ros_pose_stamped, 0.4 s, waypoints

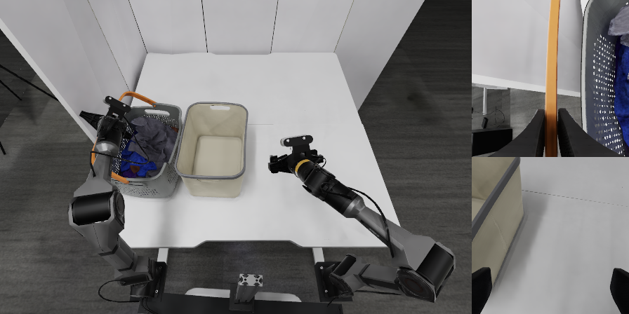R 330 -149 284, 75 13 -65, 17 -98 0, 98. L 468 484 275, 58 52 -63, -7 -74 -67, 9. Camera -107 22 953, 54 0 -84, 0 -100 0
right_pose: {position: {x: 0.3297, y: -0.1487, z: 0.2837}, orientation: {x: -0.905, y: -0.080, z: -0.417, w: 0.035}}
right_gripper: {position: 0.0984}
left_pose: {position: {x: 0.4677, y: 0.4838, z: 0.2750}, orientation: {x: -0.890, y: 0.142, z: -0.274, w: 0.335}}
left_gripper: {position: 0.0094}

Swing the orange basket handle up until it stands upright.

right_pose: {position: {x: 0.3298, y: -0.1488, z: 0.2838}, orientation: {x: -0.905, y: -0.080, z: -0.417, w: 0.035}}
right_gripper: {position: 0.0996}
left_pose: {position: {x: 0.4691, y: 0.4800, z: 0.2717}, orientation: {x: -0.917, y: 0.123, z: -0.280, w: 0.256}}
left_gripper: {position: 0.0497}
